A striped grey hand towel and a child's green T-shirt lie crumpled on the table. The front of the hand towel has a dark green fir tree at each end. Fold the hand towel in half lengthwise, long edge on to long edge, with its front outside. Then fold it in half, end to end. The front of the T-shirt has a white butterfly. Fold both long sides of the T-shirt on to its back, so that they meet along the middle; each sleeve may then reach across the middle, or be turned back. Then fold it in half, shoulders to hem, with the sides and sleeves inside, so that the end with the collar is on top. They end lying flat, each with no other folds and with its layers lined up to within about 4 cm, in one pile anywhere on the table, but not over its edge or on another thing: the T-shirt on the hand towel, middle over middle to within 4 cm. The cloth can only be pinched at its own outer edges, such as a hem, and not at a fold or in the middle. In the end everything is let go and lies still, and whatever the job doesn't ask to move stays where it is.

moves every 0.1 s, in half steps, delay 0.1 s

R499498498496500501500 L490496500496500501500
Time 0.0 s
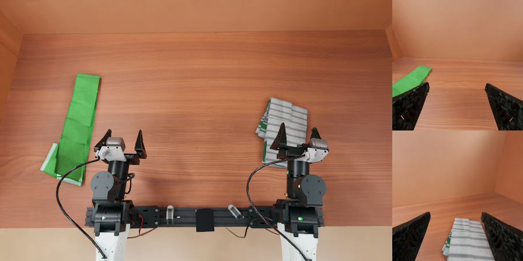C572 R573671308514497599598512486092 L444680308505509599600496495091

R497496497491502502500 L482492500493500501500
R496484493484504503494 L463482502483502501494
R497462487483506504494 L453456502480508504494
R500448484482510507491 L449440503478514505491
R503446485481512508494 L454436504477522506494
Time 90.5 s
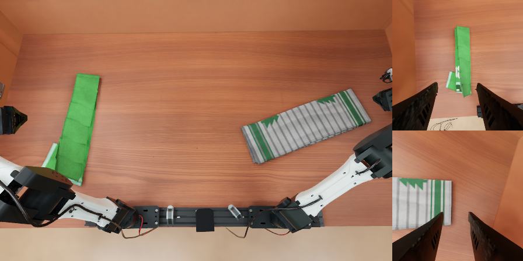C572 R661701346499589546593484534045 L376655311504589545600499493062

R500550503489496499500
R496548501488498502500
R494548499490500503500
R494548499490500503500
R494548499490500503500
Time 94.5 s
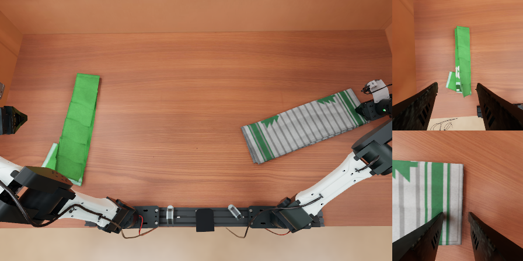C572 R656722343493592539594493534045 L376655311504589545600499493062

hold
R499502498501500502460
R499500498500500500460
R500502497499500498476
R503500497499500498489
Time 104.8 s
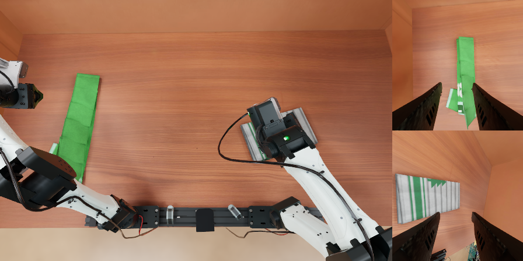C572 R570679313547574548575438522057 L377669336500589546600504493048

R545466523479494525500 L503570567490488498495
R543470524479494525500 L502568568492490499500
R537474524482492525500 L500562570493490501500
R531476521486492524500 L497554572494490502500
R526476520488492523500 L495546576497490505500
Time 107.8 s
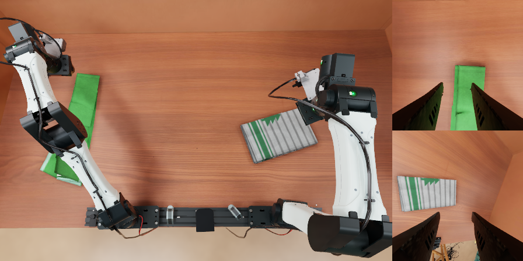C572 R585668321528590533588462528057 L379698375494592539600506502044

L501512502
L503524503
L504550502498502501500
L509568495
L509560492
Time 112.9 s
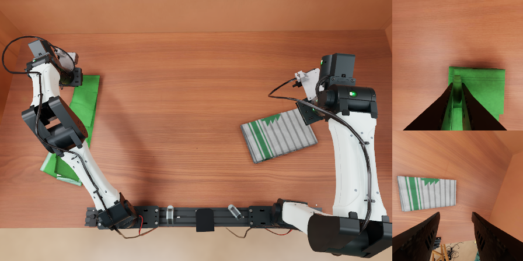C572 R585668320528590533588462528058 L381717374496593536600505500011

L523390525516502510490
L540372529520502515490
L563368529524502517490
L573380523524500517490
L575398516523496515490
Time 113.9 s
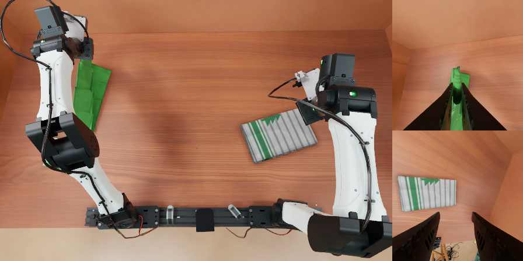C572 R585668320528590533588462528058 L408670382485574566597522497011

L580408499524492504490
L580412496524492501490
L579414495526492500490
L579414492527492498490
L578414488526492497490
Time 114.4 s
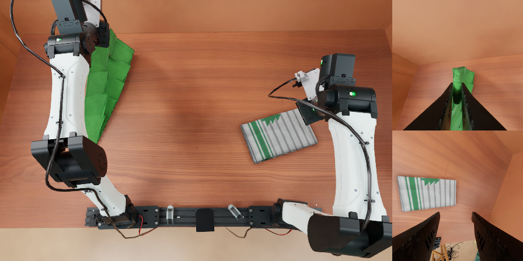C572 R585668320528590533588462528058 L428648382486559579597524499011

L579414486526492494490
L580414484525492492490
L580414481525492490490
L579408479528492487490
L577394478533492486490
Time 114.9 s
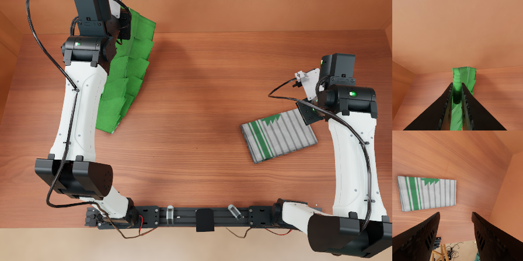C572 R585668320528590533588462528058 L448632377491547588598520500011

L579386474533492483490
L581382470534492482490
L580384465533494478490
L578388462532494476490
L577390458530494473490
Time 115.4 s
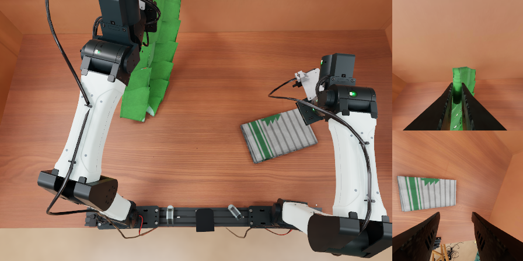C572 R585668320528590533588462528058 L469613371498530595599510499011

L577392455530494470490
L579396451529494469490
L577400449526496466490
L578404447525496464490
L579414448521496462490
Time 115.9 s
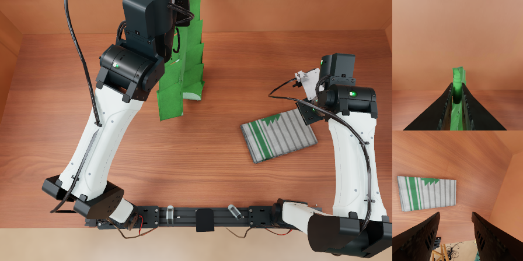C572 R585668320528590533588462528058 L489592358508512599599493493011

L574440460515498467490
L568462473507498471490
L567480484504498476490
L550496498500496484490
L552500494500498487490
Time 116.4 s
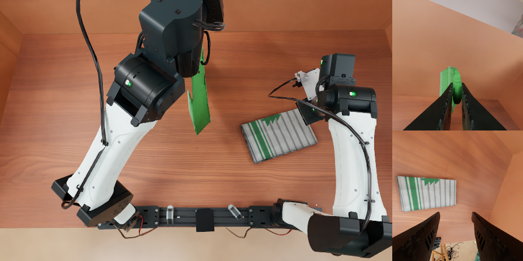C572 R585668320528590533588462528058 L503579347514501599596475486011

L560496487500502487490
L570492478501506486490
L556500490500504490490
L549506496498502491490
L547510500498502494490
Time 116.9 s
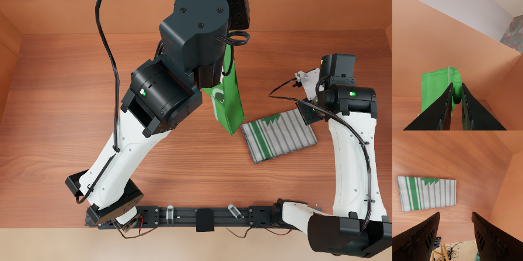C572 R585668320528590533588462528058 L512574341520497598593469480011

L550512498496504495490
L546514499497504497490
L541514503
L535514508497500497490
L533514509499500498490
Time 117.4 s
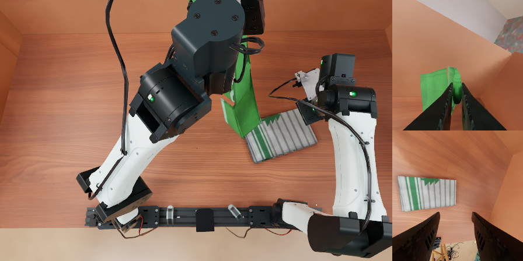C572 R585668320528590533588462528058 L518572338525496597591466475011

L533518509497500500490
L535520508497502500490
L536520506
L533522509
L529524513
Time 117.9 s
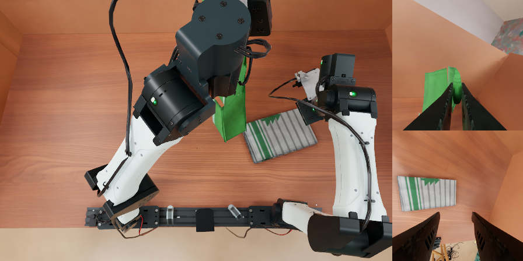C572 R585668320528590533588462528058 L520571336527495596590465473011

L524524517
L521524516
L520524515
L520524515
L519522513
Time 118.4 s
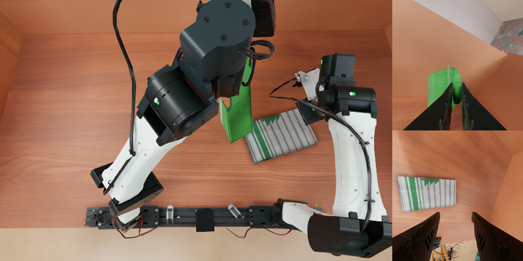C572 R585668320528590533588462528058 L522573337527495596590466473011

L510514510
L503504503
L496494498
L496494498
hold
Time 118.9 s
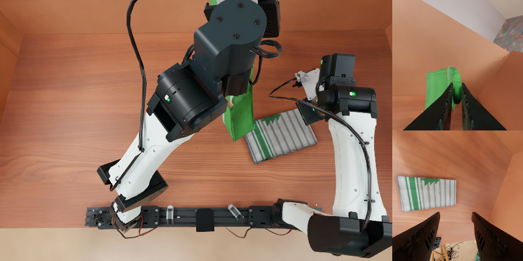C572 R585668320528590533588462528058 L523574338526496597590465474011

hold
hold
hold
hold
hold
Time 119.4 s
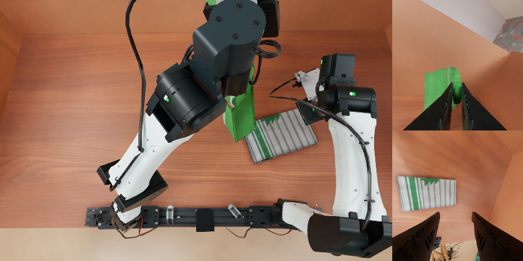C572 R585668320528590533588462528058 L523575338526496597590466474011

hold
hold
hold
hold
hold
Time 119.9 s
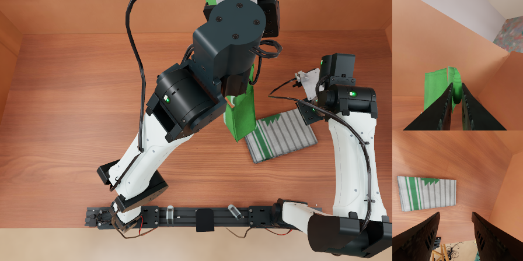C572 R585668320528590533588462528058 L523575338526496597590466474011

hold
hold
hold
hold
hold
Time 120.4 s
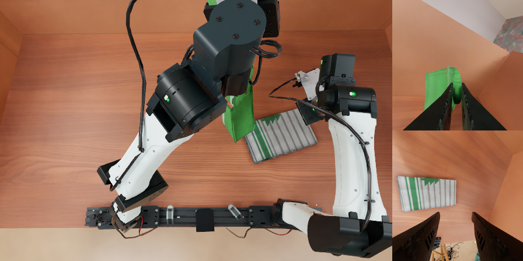C572 R585668320528590533588462528058 L523575338526496597590466475011

hold
hold
hold
hold
hold
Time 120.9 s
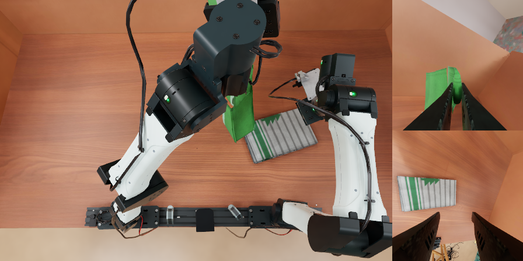C572 R585668320528590533588462528058 L523575338526496597590466475011

hold
L492506499497498503490
L482514500495496504490
L457526494491490508490
L433536491488484510490
L428512482494484505490
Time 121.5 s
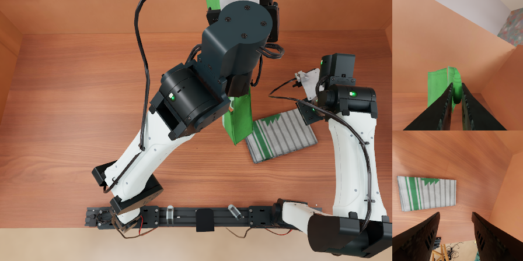C572 R585668320528590533588462528058 L523583338524506597594472478011

L410494478499480498490
L402506482496478498490
L396522484493476501490
L394524484494474499490
L395526483494474499490
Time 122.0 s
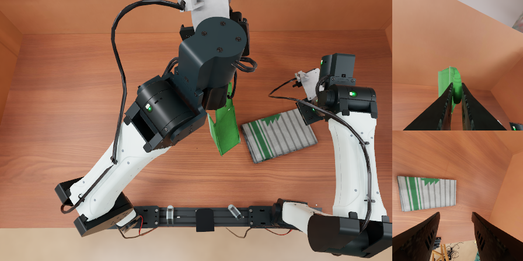C572 R585668320528590533588462528058 L508587335513511598596475490011

L394528481495474497490
L422516487497480497490
L422520487497482497490
L418532485496480498490
L406540484495478497490
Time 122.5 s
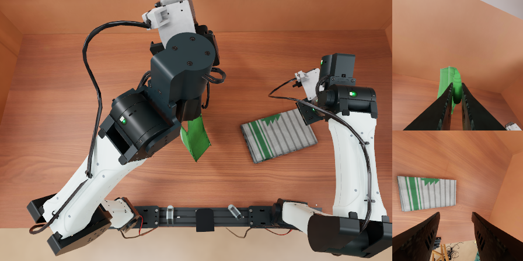C572 R585668320528590533588462528058 L494593333502515599597476502011

L426522486499482496490
L426524486499482496490
L423536485497480497490
L412548484495476497490
L433530488497480497490
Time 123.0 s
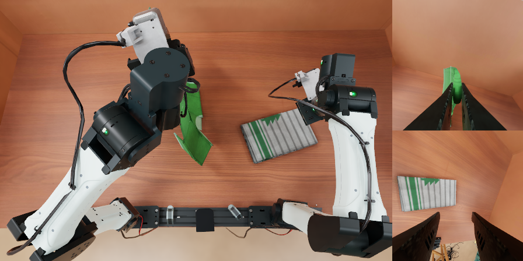C572 R585668320528590533588462528058 L481601331492519598596476513011

L432532486497480497490
L426546486494478499490
L414558483493476501490
L436540485496482498490
L436540485496480498490
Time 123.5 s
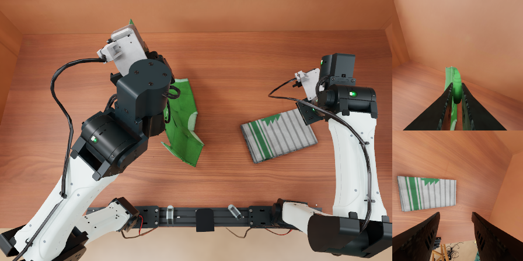C572 R585668320528590533588462528058 L470608329482523596594476524011

L430550485494478499490
L419564484491474502490
L438546484494480499490
L438546484494480499490
L432554483493478501490
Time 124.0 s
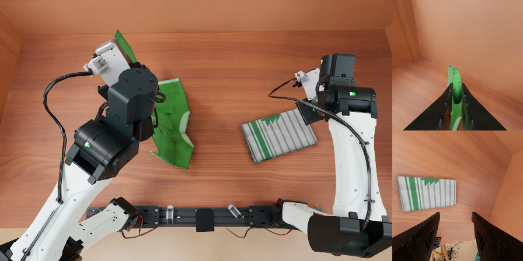C572 R585668320528590533588462528058 L459616328472527592591477535011

L421566482491474502490
L443548484493482501490
L443550484493480501490
L436558482492478499490
L425570481488474502490
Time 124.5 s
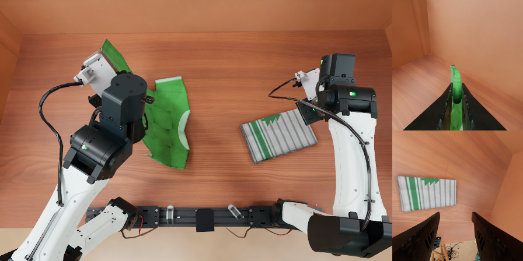C572 R585668320528590533588462528058 L448626326460532586586480547011

L445552483493482501490
L448552483490482500490
L441558481489480499490
L431570482487476500490
L452556483490484498490
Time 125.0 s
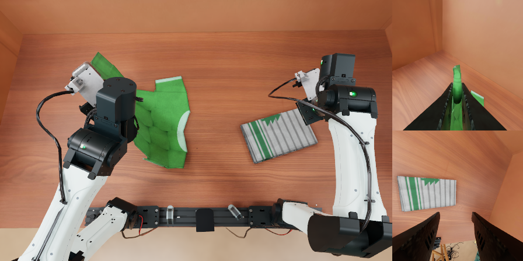C572 R585668320528590533588462528058 L436636324448537577578485560011

L453556484490484498490
L445560483489482496490
L432572481486476499490
L455554486490484498490
L456554484490484498490
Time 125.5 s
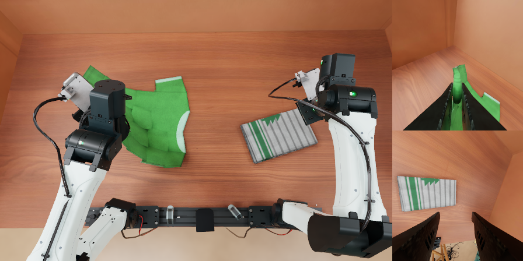C572 R585668320528590533588462528058 L426646322439543567570490570011

L449562485486482496490
L436578482482478497490
L457562489486484496490
L457564489486486496490
L449568485485484494490
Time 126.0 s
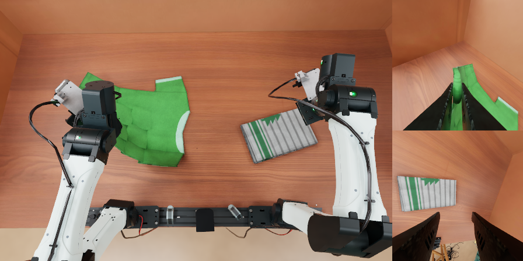C572 R585668320528590533588462528058 L417655321434549557562494578011

L436582482479480494490
L457566486482486497490
L459564485482488494490
L451568481482486494490
L438580478478482492490
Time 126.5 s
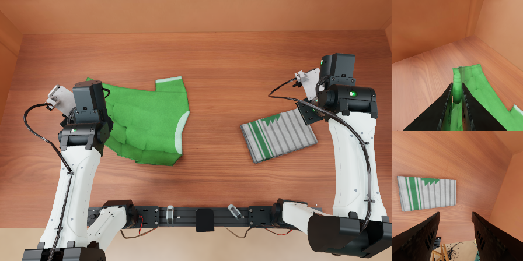C572 R585668320528590533588462528058 L406665319430556543552499586011

L459566482479490494490
L459564482481490492490
L452566480482490491490
L440580474478486489490
L460566476481492492490
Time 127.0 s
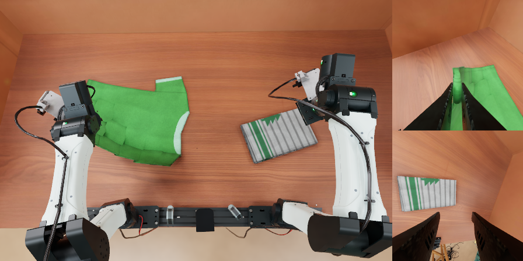C572 R585668320528590533588462528058 L395676317429564530542505591011

L463566476481492490490
L455568477483492488490
L442578473480488485490
L463560476484494490490
L464556478487494490490
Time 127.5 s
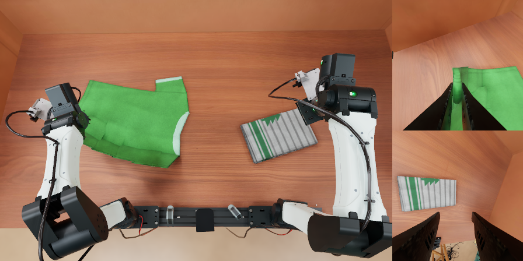C572 R585668320528590533588462528058 L386688315432572517536511593011

L455558480488494489490
L444574473484490484490
L462554479488496489490
L462544485494498489490
L451544488495496488490
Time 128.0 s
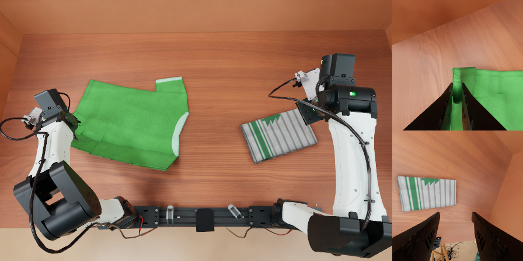C572 R585668320528590533588462528058 L377698312437577510532514594011

L441560481491494486490
L458542490494498489490
L458538493497500490490
L448538496500500490490
L440550490498498488490
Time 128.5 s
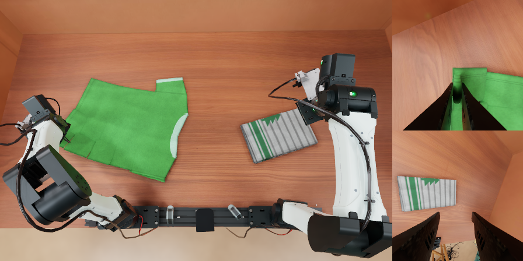C572 R585668320528590533588462528058 L367709310444583504529515595011

L457542489498500491490
L464532494499500493490
L465524495
L462524495500500497490
L468524490499500496490
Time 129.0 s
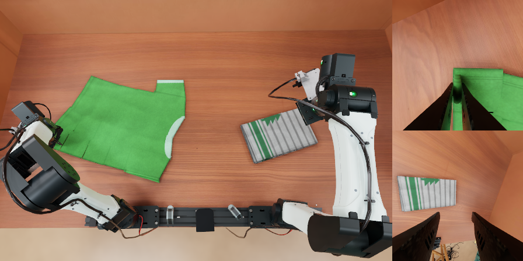C572 R585668320528590533588462528058 L360717308449586502529515595011

L472518492
L476512493
L478510495502500499490
L478510495
L476510493500498497490
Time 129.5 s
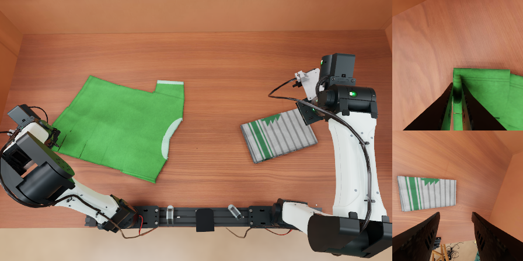C572 R585668320528590533588462528058 L357720308451587502529514595011

L478512492
L481508492
L488506492
L491504492
L491504492
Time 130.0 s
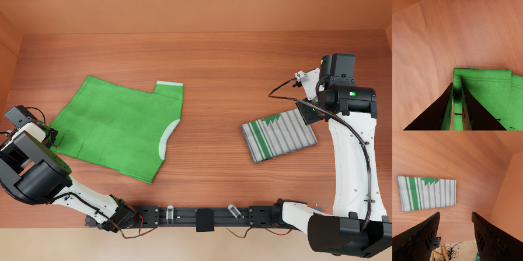C572 R585668320528590533588462528058 L355721308452588503529513595011

L491504492
L491504492
L494504492
L496504495
L499504496
L500504497
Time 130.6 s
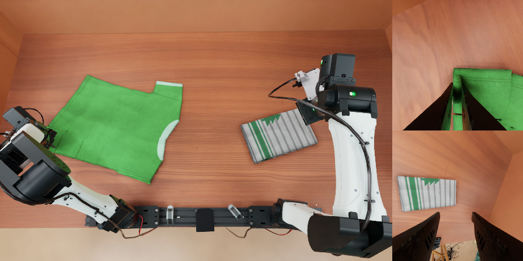C572 R585668320528590533588462528058 L354721307451587502529513595011

L500504497
L503504497
L503504497
L503504497
L503504497
L503504497
L503504497
L503504497
L503504497
L503504497
L503504497
L503502497
L503502497
L503504497
L503504497
L503502497
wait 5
L503498497499500498514
L504494499499500498512
L507476499500500500524
L510456502501500502515
L518426506503502500512
